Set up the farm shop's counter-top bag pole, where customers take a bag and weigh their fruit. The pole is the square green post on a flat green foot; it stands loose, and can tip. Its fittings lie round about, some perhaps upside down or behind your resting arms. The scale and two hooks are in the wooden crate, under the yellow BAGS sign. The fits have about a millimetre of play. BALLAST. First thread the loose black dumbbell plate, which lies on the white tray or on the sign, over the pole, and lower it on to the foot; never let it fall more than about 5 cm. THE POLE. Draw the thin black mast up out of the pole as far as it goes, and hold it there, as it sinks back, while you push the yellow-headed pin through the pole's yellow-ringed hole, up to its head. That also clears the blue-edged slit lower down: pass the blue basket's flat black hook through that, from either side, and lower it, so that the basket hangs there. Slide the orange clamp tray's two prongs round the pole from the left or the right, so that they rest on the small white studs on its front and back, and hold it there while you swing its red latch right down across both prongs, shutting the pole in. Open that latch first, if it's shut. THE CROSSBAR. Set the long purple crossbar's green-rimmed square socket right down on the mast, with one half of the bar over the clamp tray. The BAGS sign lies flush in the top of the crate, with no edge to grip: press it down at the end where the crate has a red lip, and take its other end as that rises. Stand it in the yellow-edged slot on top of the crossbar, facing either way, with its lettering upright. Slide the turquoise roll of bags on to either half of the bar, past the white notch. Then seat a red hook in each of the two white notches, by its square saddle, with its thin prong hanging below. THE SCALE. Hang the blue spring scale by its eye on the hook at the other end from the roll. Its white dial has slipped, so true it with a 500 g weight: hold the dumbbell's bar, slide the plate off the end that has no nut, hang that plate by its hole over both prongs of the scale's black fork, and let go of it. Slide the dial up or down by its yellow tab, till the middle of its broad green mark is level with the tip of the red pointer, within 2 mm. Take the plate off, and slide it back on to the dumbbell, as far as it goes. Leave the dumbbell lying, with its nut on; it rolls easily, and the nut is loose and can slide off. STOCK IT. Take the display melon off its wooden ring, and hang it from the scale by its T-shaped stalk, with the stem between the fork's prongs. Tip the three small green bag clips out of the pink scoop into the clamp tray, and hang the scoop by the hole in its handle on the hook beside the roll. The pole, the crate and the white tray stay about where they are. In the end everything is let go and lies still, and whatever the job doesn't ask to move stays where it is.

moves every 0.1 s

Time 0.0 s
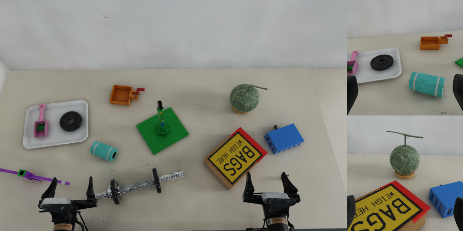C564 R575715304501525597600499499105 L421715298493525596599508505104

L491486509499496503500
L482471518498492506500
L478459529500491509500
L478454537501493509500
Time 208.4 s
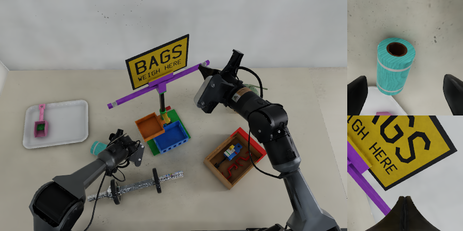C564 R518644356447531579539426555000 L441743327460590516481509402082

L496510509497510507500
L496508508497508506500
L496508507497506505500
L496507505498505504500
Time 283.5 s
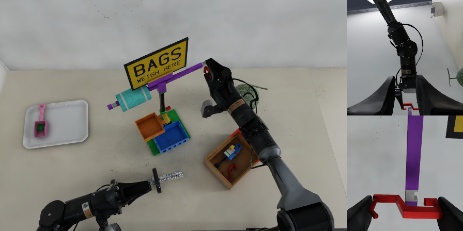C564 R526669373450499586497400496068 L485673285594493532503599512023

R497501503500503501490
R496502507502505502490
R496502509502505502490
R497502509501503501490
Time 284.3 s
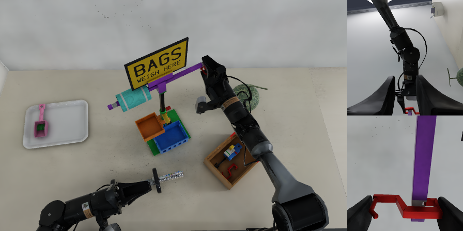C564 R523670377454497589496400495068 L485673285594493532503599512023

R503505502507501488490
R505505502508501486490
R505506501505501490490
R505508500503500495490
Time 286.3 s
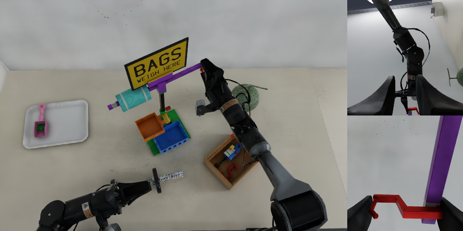C564 R523673377454496589492401491068 L485673285594493532503599512023

R499505498497499504490
R499505497498499502490
R499505497
R498505498
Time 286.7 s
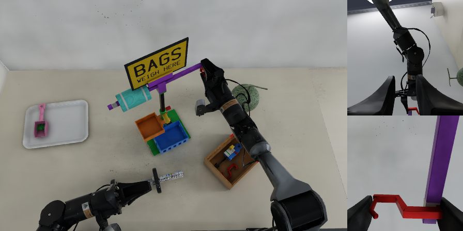C564 R523673377454496589494400493068 L485673285594493532503599512023

R498505498
R499504498
R499503498
R499502499
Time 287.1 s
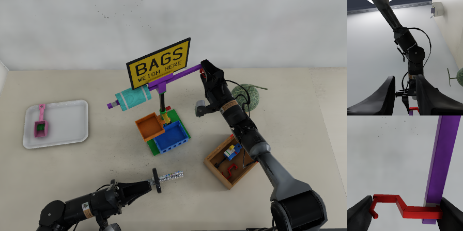C564 R523675377454497589495400494068 L485673285594493532503599512023

hold
hold
R500500500500500500531
R500500500500500500531
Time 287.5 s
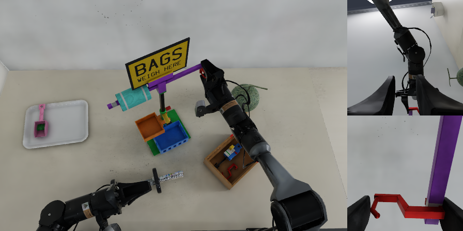C564 R523675377454497589495400494083 L485673285594493532503599512023

R500499500500500500525
R500499500500500500505
hold
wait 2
R507499488
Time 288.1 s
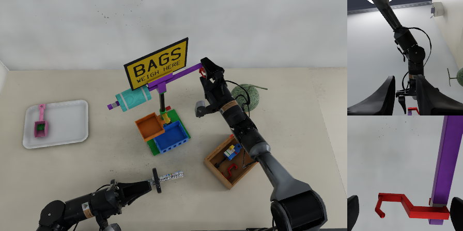C564 R523675376453497588494400494097 L485673285594493532503599512023

R515499476
R519502468499501501500
R521503468498502503500
R520510482492504508500
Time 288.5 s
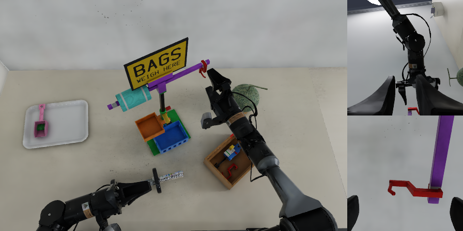C564 R528677367454500589495400497097 L485673285594493532503599512023

R519516496486506512500
R518521506482507515500
R518524509480508515500
R518525509480509516500
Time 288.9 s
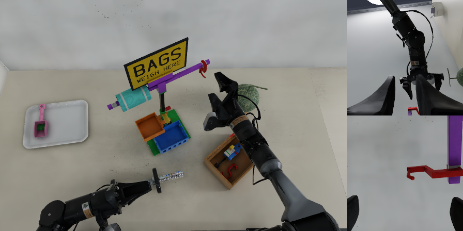C564 R533683367459510591509402515097 L485673285594493532503599512023

R517526510481510516500
R516525510481510515500
R516525510482511516500
R516524509482512516460
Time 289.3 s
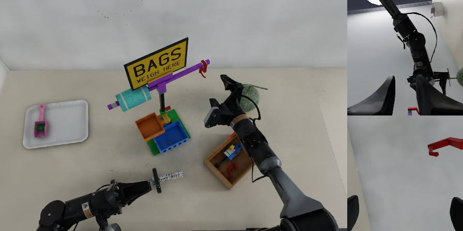C564 R537692369466524591526410534090 L485673285594493532503599512023

R515524508482512515460
R515524507482512515460
R515525506483513516469
R515525505483513516482
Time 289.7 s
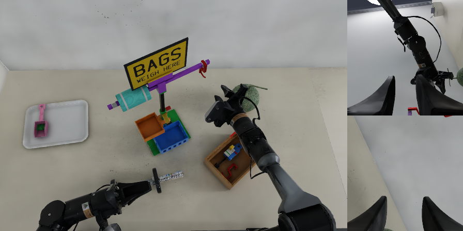C564 R540700370473537589545423546035 L485673285594493532503599512023

R515525504483514515494
R515523503483515516500
R514523502484515515500
R514523500484515515500
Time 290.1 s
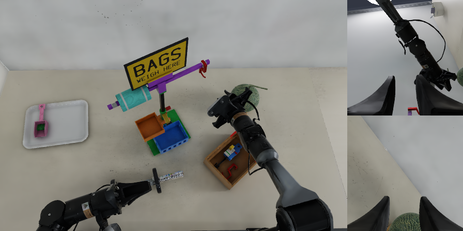C564 R544708370479550584563441550032 L485673285594493532503599512023

R513523499484515515500
R513523498484516514500
R513523497485517514500
R513522496485518513500
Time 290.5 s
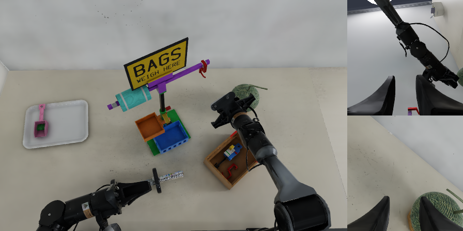C564 R547715369485562577579461547032 L485673285594493532503599512023

R513521495485517512500
R512520494485517512500
R511520493486518512500
R511520491486519513500
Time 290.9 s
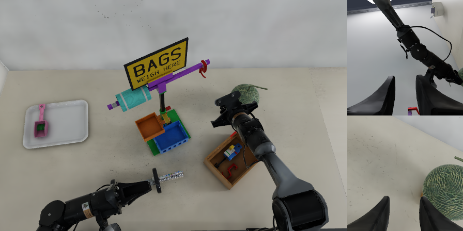C564 R550722366491572569591478535032 L485673285594493532503599512023

R511520491486519513500
R510519490486519511500
R509518489485519511500
R507512492490514508500
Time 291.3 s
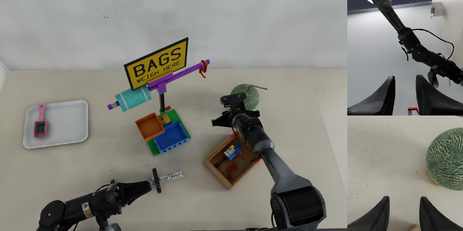C564 R553727362495581558598493518032 L485673285594493532503599512023

R507510493491512506500
R506510493492512506500
R506510493491513506500
R505507495493509505500
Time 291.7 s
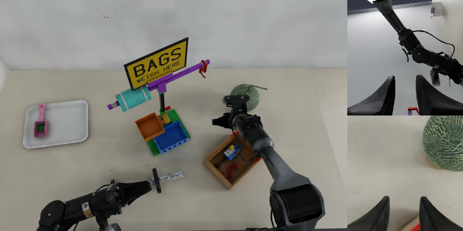C564 R554730360497585552600500506032 L485673285594493532503599512023

R505506495494508504500
R505506495495508504500
R504507494494509504500
R505507494493510504500
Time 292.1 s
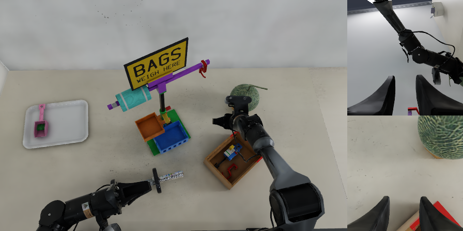C564 R555732358498588547600504498032 L485673285594493532503599512023

R505507494494509503500
R504504497496506502500
R503502499498503501500
R502502500
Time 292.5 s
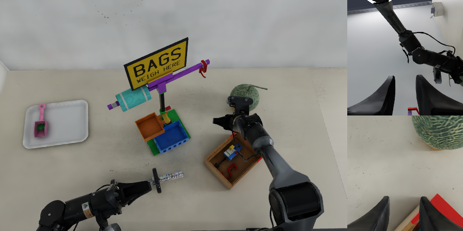C564 R555733357499590544600505492032 L485673285594493532503599512023

R502501500
R502501500
R502501500
R502501500
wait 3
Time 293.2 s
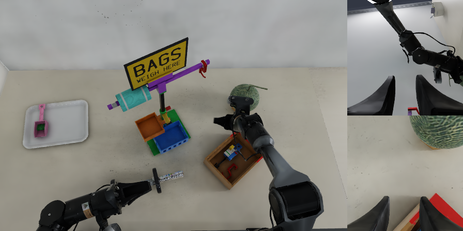C564 R556733357499590544599505491032 L485673285594493532503599512023

hold
R502504495495507503500
R503509489491513505500
R504512484488519507500
R504512482487520507500
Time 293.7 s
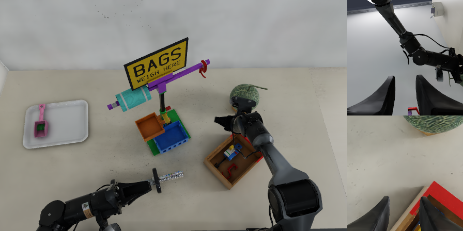C564 R556736353500594535597508477032 L485673285594493532503599512023

R504511481487521506500
R503511481487521506500
R503511480488521505500
R503510479487522505500
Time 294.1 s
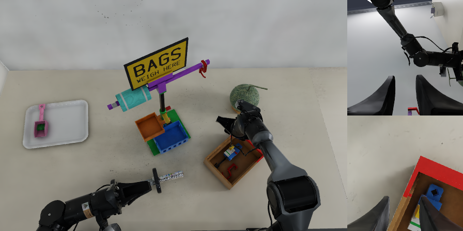C564 R558739347502598521588509453032 L485673285594493532503599512023

R502509480487521504500
R502508481488520503500
R501507485491515502500
R501507488493512501500
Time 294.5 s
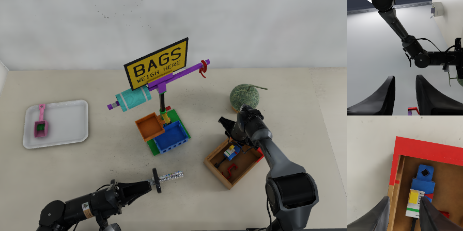C564 R558741342502600509577504436032 L485673285594493532503599512023

R501507490494509501500
R501507491495508500500
R501507491495507500500
R500507491495507500500
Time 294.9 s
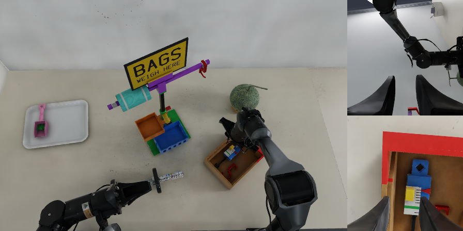C564 R558743340502600505571502429032 L485673285594493532503599512023

R500507490495507500500
R500505492496505500500
R500503494497503500500
R500503495
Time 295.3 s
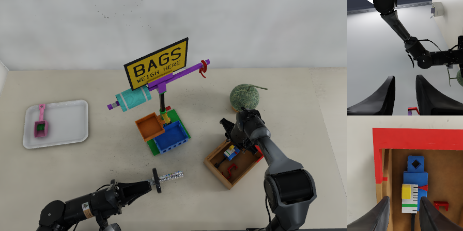C564 R558744339502600502567500426032 L485673285594493532503599512023

R500502496
R501502497
R501502497
R501501497
R500501498
R500501498
hold
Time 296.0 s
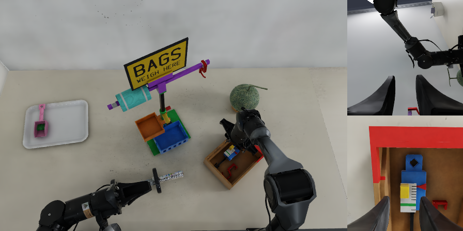C564 R558744338502600501567499425032 L485673285594493532503599512023

hold
R501509500
R501517501
R501523502
R501525504502499500500
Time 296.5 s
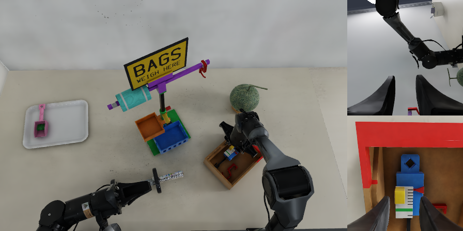C564 R559750337503600498566496425032 L485673285594493532503599512023

R501518505503499500500
R501512505503499500500
R500508505
R500507505
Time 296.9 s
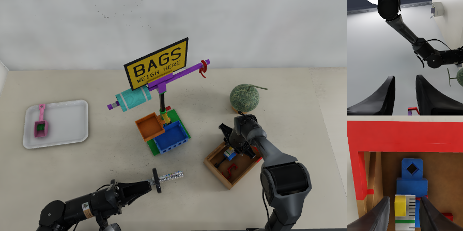C564 R559754338503600499566497425032 L485673285594493532503599512023

R501505504
R501503503
R500501503
R501501503
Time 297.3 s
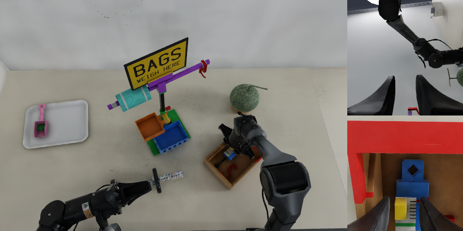C564 R559755338503600499566497425032 L485673285594493532503599512023

R501500503502499500468
R501500503502499500468
R500500503501499500483
R500500501501500500489
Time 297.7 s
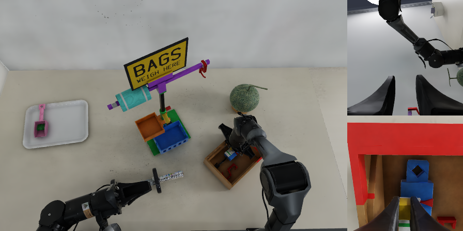C564 R559755338502600500566498425012 L485673285594493532503599512023

R500500501501500500489
R500500501500500500489
R501487501
R501474500
R501463500
R500456501
R500455500
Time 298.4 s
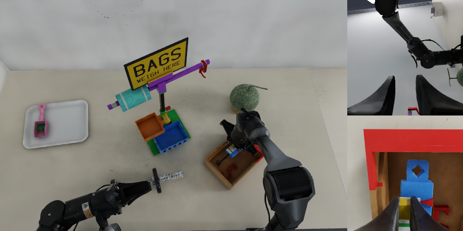C564 R559746339502600501566499425012 L485673285594493532503599512023

R500456499
R500469498
R500481498
R500490498
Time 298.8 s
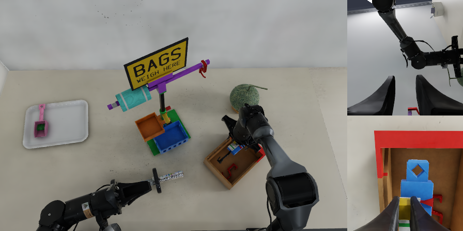C564 R559738339502600500566499425012 L485673285594493532503599512023

R500492499
R499492500
R499493501
R499496500
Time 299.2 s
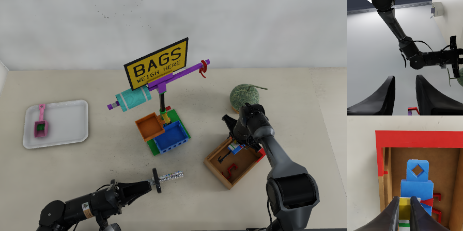C564 R559736339502600500566499425012 L485673285594493532503599512023

hold
hold
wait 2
R494493506507494498490
R489486512513488497490
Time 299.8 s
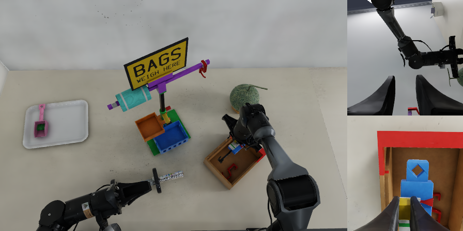C564 R559735339503600503568500427012 L485673285594493532503599512023

R486480516517485497490
R485479518519484497490
R485478516519484496490
R486478516519483496490
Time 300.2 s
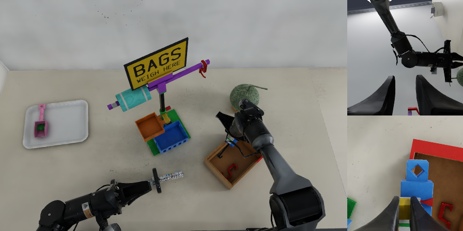C564 R554727344503597523580511441012 L485673285594493532503599512023

R486477515520484496490
R486476514520483495490
R486476513520484495490
R486475512520484495490
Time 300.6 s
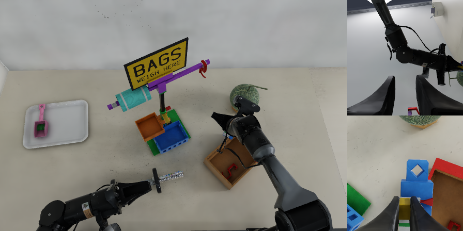C564 R550719347501590543589519459012 L485673285594493532503599512023

R486476511520484494490
R486476510520484494490
R486476509521483494490
R486475509521483494490
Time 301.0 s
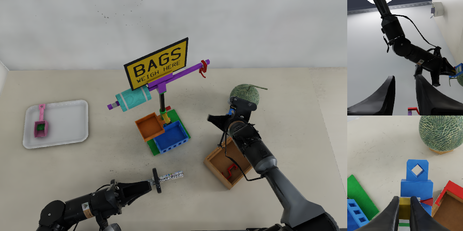C564 R546712350497579561596520478012 L485673285594493532503599512023

R485475508521483494490
R485475508520483494490
R484475508520483495490
R482474507520483495490
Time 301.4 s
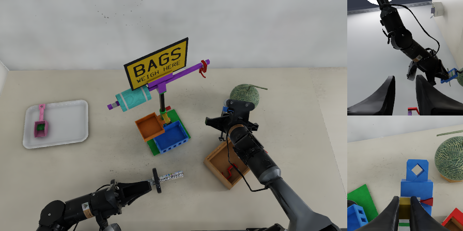C564 R543704352490565575599516499012 L485673285594493532503599512023

R481473507520482495490
R480473507520482495490
R478472507520482496490
R477471507519482497490
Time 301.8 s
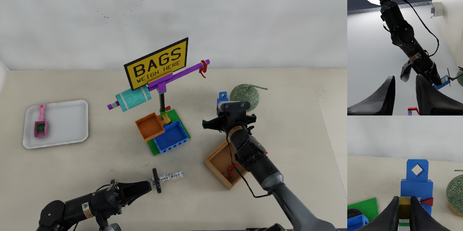C564 R538696354479549584598508520012 L485673285594493532503599512023

R476470508518482498490
R475469508518481498490
R475469511518481497490
R475468514518481496490
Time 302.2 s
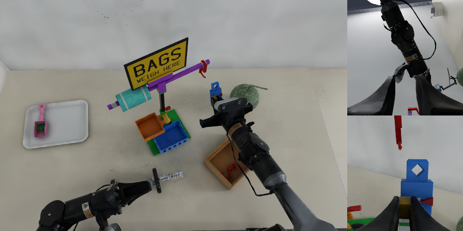C564 R532687357464534587592500538012 L485673285594493532503599512023

R479479513513487498490
R484491510507492499490
R489500508503496500490
R491502508501497502490
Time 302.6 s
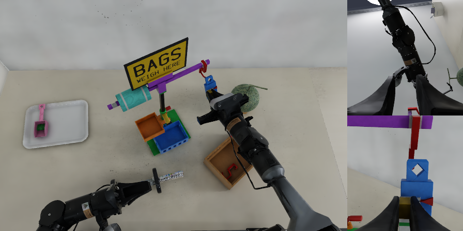C564 R528685360458529586589494545012 L485673285594493532503599512023

R490502508502497502490
R491500506502497502490
R493497504502498502490
R493496502502498503490
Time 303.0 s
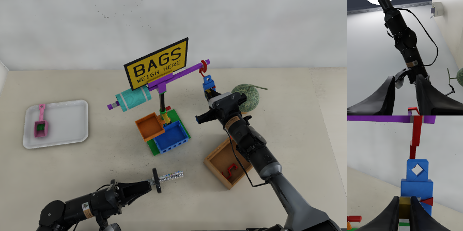C564 R528686362458529586589494545012 L485673285594493532503599512023

R493495502502497502490
R493496501502498502490
R493496501501498502490
R495497501501498502490
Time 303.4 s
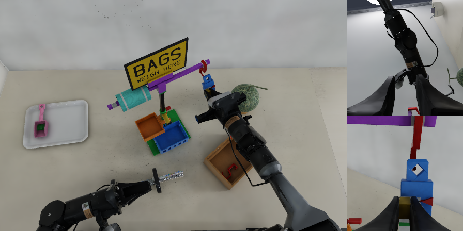C564 R527685362457528586589494546012 L485673285594493532503599512023

R496498501
R497499500
hold
hold
